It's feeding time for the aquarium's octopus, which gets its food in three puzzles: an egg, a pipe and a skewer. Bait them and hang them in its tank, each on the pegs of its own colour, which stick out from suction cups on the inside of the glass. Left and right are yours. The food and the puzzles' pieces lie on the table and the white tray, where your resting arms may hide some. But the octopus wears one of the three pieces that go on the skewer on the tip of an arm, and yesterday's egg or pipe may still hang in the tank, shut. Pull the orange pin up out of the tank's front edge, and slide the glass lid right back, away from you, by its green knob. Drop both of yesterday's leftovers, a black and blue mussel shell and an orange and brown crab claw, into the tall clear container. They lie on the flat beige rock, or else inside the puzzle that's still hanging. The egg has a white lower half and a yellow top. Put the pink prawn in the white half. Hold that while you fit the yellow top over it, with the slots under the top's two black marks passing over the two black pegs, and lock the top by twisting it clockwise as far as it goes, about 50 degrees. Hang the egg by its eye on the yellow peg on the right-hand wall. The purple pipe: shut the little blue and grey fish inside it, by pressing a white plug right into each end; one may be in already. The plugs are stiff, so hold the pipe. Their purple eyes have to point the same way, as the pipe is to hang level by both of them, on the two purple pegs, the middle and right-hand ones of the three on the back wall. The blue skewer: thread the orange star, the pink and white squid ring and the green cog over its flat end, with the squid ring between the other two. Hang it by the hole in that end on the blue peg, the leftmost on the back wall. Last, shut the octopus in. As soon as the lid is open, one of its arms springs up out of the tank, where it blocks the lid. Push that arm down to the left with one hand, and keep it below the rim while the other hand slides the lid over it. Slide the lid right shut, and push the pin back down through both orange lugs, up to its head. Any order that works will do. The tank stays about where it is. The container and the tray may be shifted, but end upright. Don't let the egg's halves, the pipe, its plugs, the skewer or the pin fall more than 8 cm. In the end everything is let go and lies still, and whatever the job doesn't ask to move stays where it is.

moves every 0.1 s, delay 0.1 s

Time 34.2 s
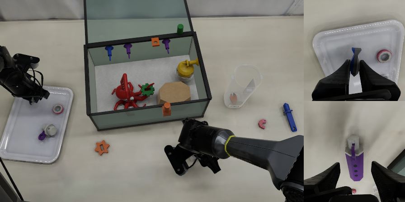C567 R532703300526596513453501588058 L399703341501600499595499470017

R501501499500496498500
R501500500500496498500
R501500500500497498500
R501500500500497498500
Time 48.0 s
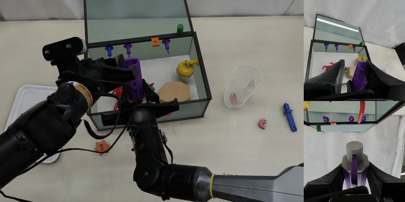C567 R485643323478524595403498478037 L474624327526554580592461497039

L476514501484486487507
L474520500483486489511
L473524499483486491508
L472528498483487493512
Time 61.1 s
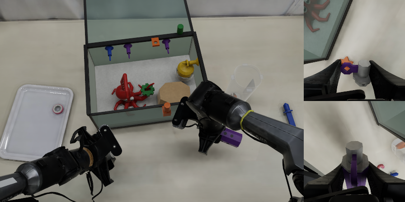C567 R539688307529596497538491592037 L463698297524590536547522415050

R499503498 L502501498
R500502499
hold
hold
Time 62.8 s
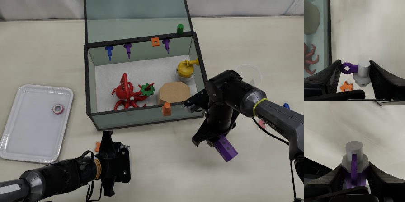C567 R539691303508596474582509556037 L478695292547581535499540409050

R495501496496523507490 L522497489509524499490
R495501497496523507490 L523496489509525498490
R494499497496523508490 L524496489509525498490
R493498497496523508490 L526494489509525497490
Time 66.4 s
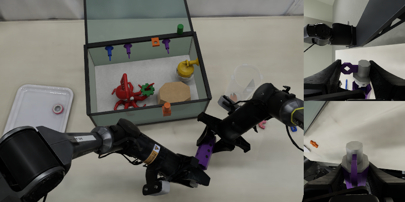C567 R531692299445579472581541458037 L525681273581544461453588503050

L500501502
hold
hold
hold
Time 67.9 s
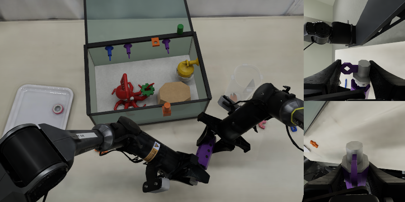C567 R531692299445579472581541458037 L525682275581544461454589502050

L503500505
L503501505
L502501505
L502501505
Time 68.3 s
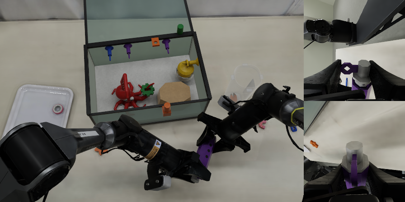C567 R531692299445579472581541458037 L526682276582543461454589502050

R499499497 L502501507500499501490
R498499494498499500490 L502501509501497501490
R497498491497498501490 L502501511501497501490
R497498489495498501490 L502502514502496501490
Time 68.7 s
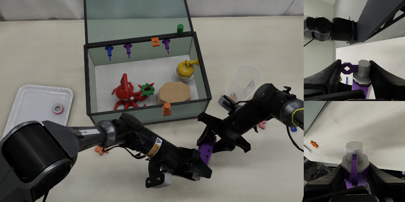C567 R531691299445579473580542458037 L527682278582543462454589502050

R496498486494498502490 L503502517503495501490
R496497484493497502490 L504502519503494501490
R495497483493497502490 L504502520503494501490
R495496480492496502490 L504502523504493501490
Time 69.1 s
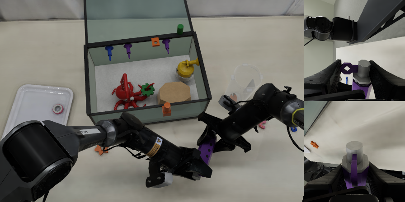C567 R531691299445579474580542458037 L527682278582543462454589501050

R494496478491496503490 L504502525504492501490
R494495476490495503490 L504502527505492501490
R494496478491495503490 L504501524504493501490
R494496479492495503490 L503501523504493501490
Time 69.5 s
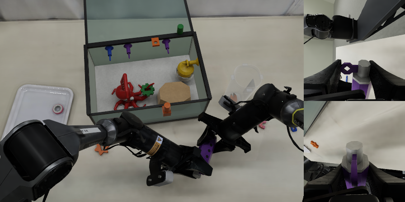C567 R531691299445579473580542457037 L528682279582543462454589501050

R494496478491495502490 L503501522504493501490
R494496478491495502490 L503501522503492501490
R494496478491495502490 L503501522503492501490
R494496478491495503490 L503501522503493501490
R494496478492495503490 L503501522503493501490
R494496478491495502490 L503501522503492501490
R495497482493496502490 L502501518503494501490
R496497486494497501490 L502501514502495501490
R497498489495497501490 L501501510501496500490
R497499492496498501490 L500501506501497500490
R498499495498499500490 L500501503500499500490
R499500499499500500490 L499501499499500500490
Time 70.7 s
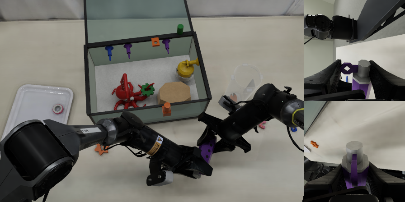C567 R531691299445579473580542457037 L528682279582543462454589502050

R499500498 L499500500499499500515
R498500498 L500500500499499500515
R498500498 L499501500499499500512
R499500498 L499501500
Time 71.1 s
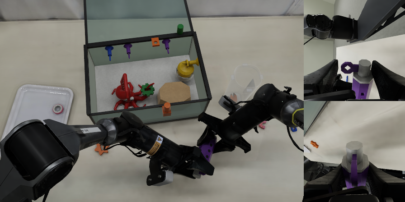C567 R531691298445579473580542457037 L528682279582542462455589502063

R499500498
R498500498 L499502499
R499500498 L499502499
R499500498 L499502499
L499502499
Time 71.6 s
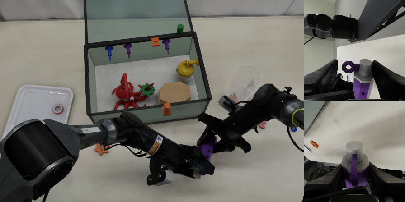C567 R531691298445579473580542457037 L528682279583542462455589501063

L491498503
L485494506
L482492507
L487491504
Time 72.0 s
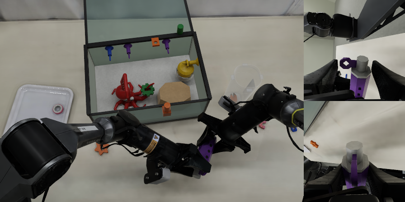C567 R531691298445579473580541457037 L525682281583542463455589499063

L489491502
L490492502
L489492501
L490492502
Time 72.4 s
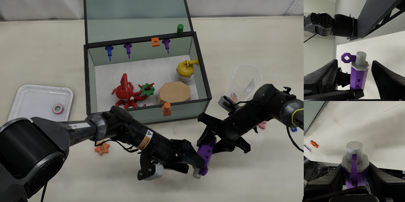C567 R531691298445579473580541457037 L522680283583542463455589499063

L490493501
L491493501
L491493501
L493494500
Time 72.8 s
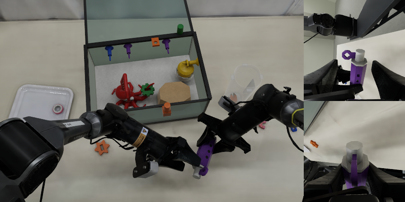C567 R531691298445579473580541457037 L519679284583542463455589499063

L495495499
L497496498
L498496498
L498497498
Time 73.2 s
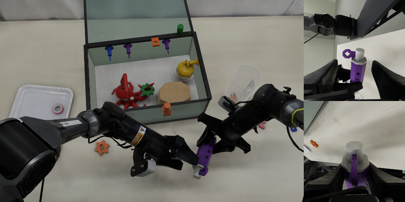C567 R531691298445579473580541457037 L518678284583542463455589499063

L499497498
L499498499
hold
hold
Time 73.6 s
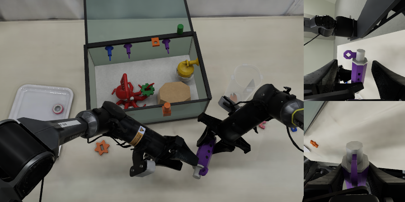C567 R531691298445579473580541457037 L518677284583542463455589500063

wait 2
R489494506506498498490 L496501494494497502500
R479488511512497497490 L492501488488493503500
R471484518518496496490 L480500487487489503494
R469482526522496496490 L470496490489485502494
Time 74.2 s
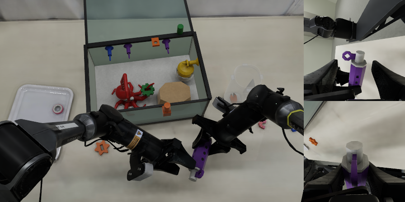C567 R526690297447580473582542462037 L515678281583542462452588493062

R468482528523495497490 L471497505501487500495
R469482527522495497490 L477500517511490498500
R479485523518497498490 L488501519512494498500
R490489518512500499490 L494503522515496498500
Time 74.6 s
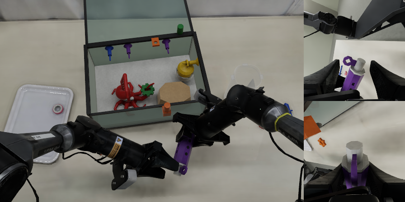C567 R516686301451586485586545476037 L506677280587541472454588487057

R497492514508501500490 L498504524518498497500
R499493513507501500490 L500504519515499498500
R499493512507501501490 L501503520515499498500
R499493512507500501490 L502503520514499499500
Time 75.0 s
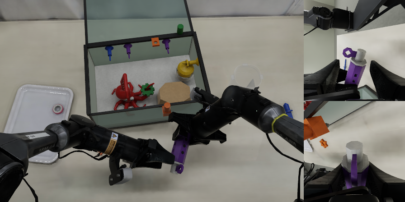C567 R514685302451586487586545477037 L504678285588543479456590501057

R499493512507500501490 L503503521514500498500
R499494510506500501490 L504502518511499499500
R500496508504500500490 L504502516510499499500
R500498504 L504503516509499499500
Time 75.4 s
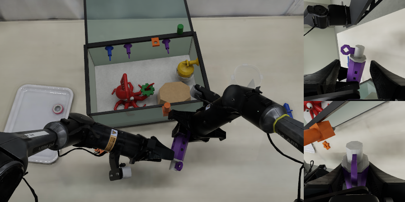C567 R514684304451587491586547479037 L504678289588544484458590513057

L504502516510500499500
L504503517510500499500
L504503517510499500500
L504503515507499500500
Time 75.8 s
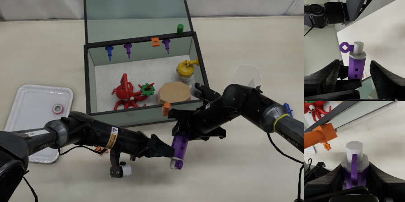C567 R514684305451587492586547480037 L505678292589544486459589522057

L503503512504498500500
L503503509
L502503508
L502503508
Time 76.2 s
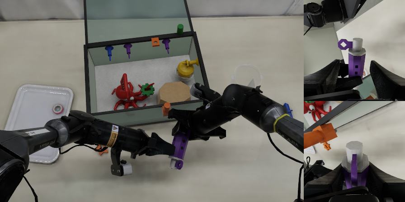C567 R514684305451587492586547480037 L505678293589545488459588526057

L502504507
L502503506
L501501504
L501500502
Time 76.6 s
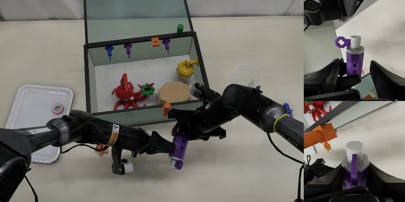C567 R514684305451587492586547479037 L505679295589545489459587525057

hold
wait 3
L507504499
L513507498
L515508498
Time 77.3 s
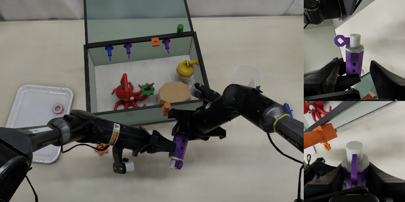C567 R514684305451587492586547479037 L506679295589545490458587525057

L514506497
L512505497
L511504497
L509504497
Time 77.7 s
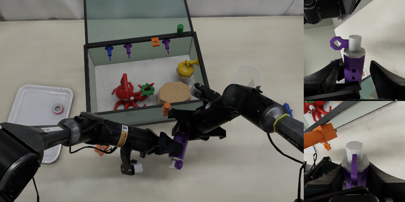C567 R514684305451587492586547479037 L510682295589545490458587525057

L509503498
L509503498
L509503498
L506502497
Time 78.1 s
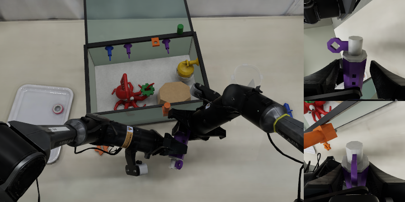C567 R514684305451587492586547479037 L513683295589545490458587525057

L503501498
L501500498
L501500498
L501500498500501499460
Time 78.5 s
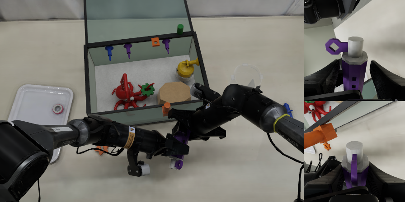C567 R514684305451587492586547479037 L514684295589545491458587525057

L501499498500501499460
L501499498500501500460
L500500498499500500464
L500500498499500500464
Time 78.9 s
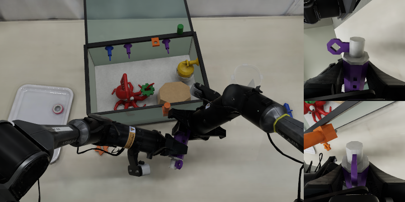C567 R514684305451587493586547480037 L514683295589545491459587525037

L500500498500500500464
hold
hold
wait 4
L500500499499501500520
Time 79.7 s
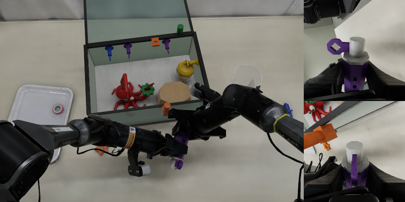C567 R514684305451587493586547480037 L515683295589545491459588525037

L499500499499501500520
L499500499500500500517
hold
hold
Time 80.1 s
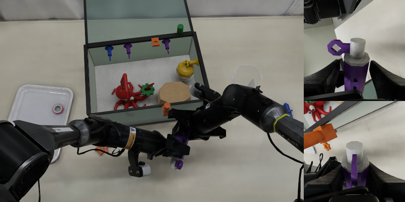C567 R514684305451587492586547480037 L515683294589545490459588525056

hold
hold
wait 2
L486493503
L473487505499499500500
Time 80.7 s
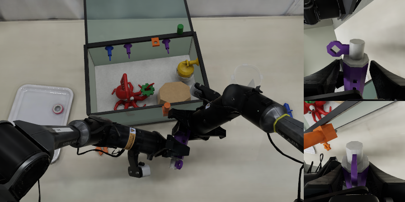C567 R514684305451587492586547480037 L514683294589545490459587525056

L472485504
L479487503494496500500
L486489503491491499500
L493491504487487498500
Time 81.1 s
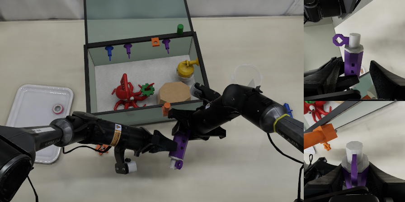C567 R514684305451587492586547480037 L506680296589545492458588522056

L497492505485484497500
L500492508483481496500
L501492509483480496500
R504497504497508500490 L501493510482480496500
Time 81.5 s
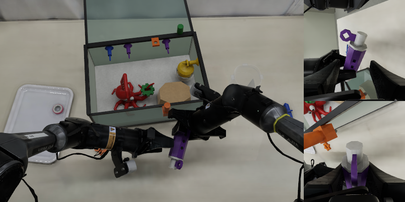C567 R514684305451587492586547480037 L504678296591542500458591501056

R508495507494515500490 L501494509483481496500
R511493510492521501490 L501494508482481496500
R513492512492523501490 L500494508483482496500
R513491511492523501490 L500494509482482495500
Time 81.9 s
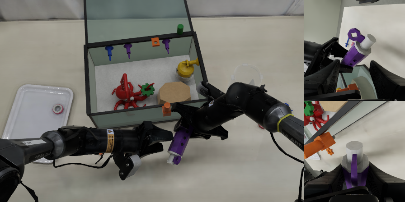C567 R516682308450586496581545463037 L504676298592538511465591476056

R513491510491523501490 L500494509482482495500
R513491510491522501490 L500494509482482494500
R513492510491522501490 L500494509482482494500
R513492509491522502490 L499494509482482493500
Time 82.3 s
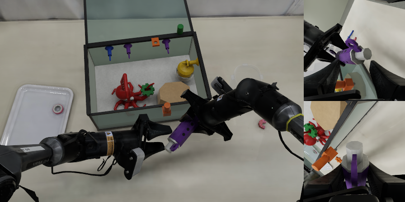C567 R519679312448586502567542439037 L504675300591536522477586453056

R513492509491522502490 L499494508483482493500
R513492509491522502490 L499494508483482492500
R512492509491522502490 L498494509482482491500
R511492510490522503490 L498494509482483491500
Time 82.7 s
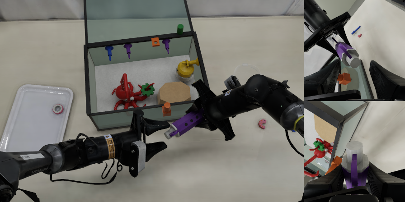C567 R523677315448585507548536420037 L504673302589533532495576436056

R511492510490522503490 L498493509482483490500
R510492510490522503490 L499493508483484490500
R509492511491522503490 L498493508483484490500
R507492511491522504490 L498493508483484489500
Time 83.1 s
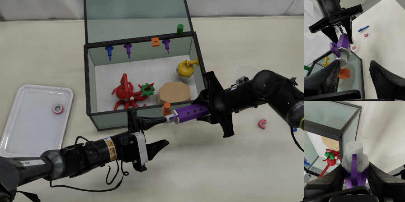C567 R526674319447584512525529407037 L503671305585531542515563424056

R505492511491520503490 L498493508483485489500
R504494509494514502490 L498495506488489492500
R502495508495511502490 L499496505491491494500
R501498506496508501490 L499497503493493495500
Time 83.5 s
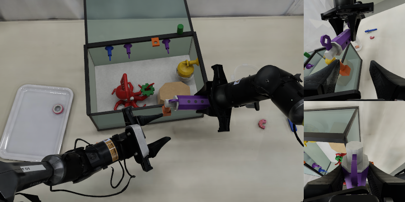C567 R526671323446583516503521402037 L503670306582529550532549419056

R500498507496508501490 L499497503493494495500
R499499507496508500490 L499496503493494495500
R498500507496507500490 L499496503493494495500
R498502505496506500490 L500496502494495496500
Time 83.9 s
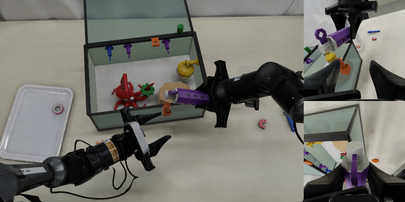C567 R526669325446582518493518402037 L502669307580529553540542418056

R499504503497503499490 L500498502496496497500
R500504501 L500498501498498498500
R501505501 L500498501
R501505501 L500498501
